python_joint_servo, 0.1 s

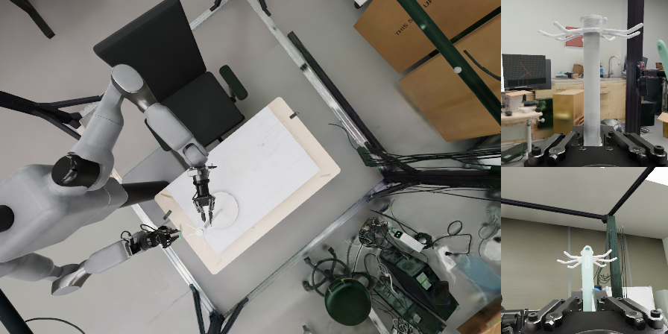R joints -27 67 -50 102 33 31 7, 352 249 337, 30 84 46, 94 -33 -1, 12. L joints 131 -36 -75 -117 -67 -19 31, 399 352 307, 87 -49 0, -49 -87 1, 19. Camera 353 634 1073, -4 1 -100, 63 77 -1
right.servo_j([-0.471, 1.164, -0.875, 1.778, 0.583, 0.537, 0.125])
right.gripper.move(0.012)
left.servo_j([2.280, -0.637, -1.315, -2.036, -1.171, -0.323, 0.538])
left.gripper.move(0.019)

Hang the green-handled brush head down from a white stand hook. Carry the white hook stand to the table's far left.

right.servo_j([-0.481, 1.180, -0.846, 1.783, 0.573, 0.531, 0.123])
right.gripper.move(0.000)
left.servo_j([2.273, -0.633, -1.305, -2.037, -1.167, -0.337, 0.533])
left.gripper.move(0.000)
